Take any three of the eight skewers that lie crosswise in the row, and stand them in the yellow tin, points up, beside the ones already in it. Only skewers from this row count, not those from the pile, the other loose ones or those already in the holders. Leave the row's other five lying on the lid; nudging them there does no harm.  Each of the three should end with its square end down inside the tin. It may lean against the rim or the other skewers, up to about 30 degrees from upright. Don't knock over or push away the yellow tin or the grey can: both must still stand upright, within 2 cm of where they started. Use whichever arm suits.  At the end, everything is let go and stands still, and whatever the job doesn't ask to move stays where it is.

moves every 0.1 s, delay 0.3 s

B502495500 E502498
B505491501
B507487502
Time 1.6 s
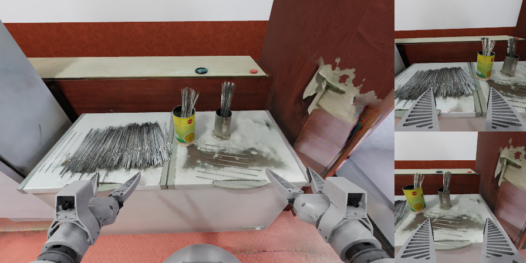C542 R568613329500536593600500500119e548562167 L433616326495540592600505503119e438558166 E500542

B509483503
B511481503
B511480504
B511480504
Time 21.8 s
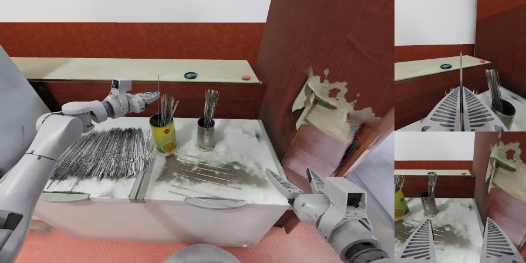C542 R570609329499536593600500500119e550558167 L451595422550525583585502448002e396578266 E500542

L498521495
L498520495
L499521495e506508495
L499518496e505507496
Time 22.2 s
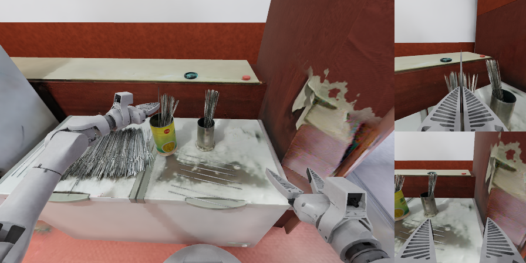C542 R570609329499536593600500500119e550558167 L450606419550525583585502448002e397581263 E500542

L498513497
L498510498
L499509498
L500509498
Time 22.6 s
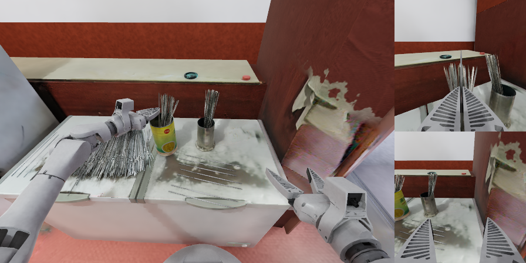C542 R570609329499536593600500500119e550558167 L449612418550525583585502448002e398583262 E500542

L500509498
L500509498
L500509498
L501508498
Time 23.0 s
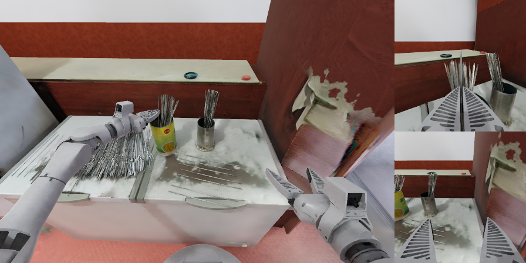C542 R570609329499536593600500500119e550558167 L448614418550525583585502448002e399583262 E500542

L501505498
L501503498
L501503499
L500502499
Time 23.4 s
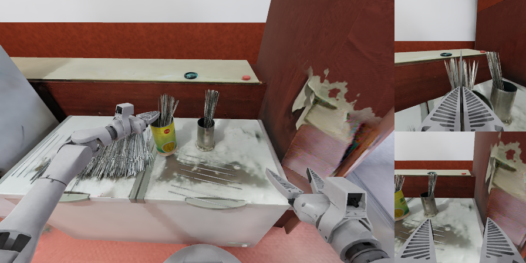C542 R570609329499536593600500500119e550558167 L448616417550525583585502448002e399584262 E500542

L500502499
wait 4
L500501500500500500518
L500501500500500500518
L500500500500500500514
hold
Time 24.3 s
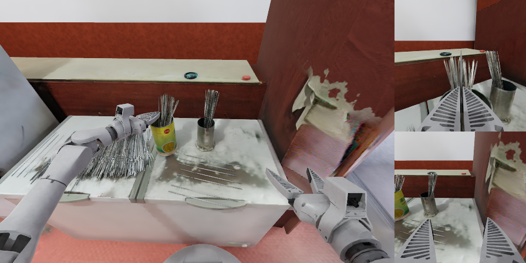C542 R570609329499536593600500500119e550558167 L449616417550525583585502447006e399584261 E500542

hold
hold
hold
L502498488498505506500
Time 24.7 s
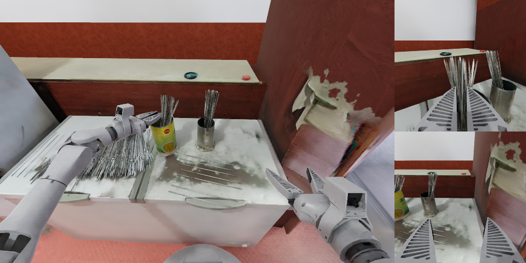C542 R570609329499536593600500500119e550558167 L449616417550525583585502447019e398583261 E500542

L504495475496510512500
L507496469494512516500
L510499469494511516500
L516503470495511515500
L519507471495511514500
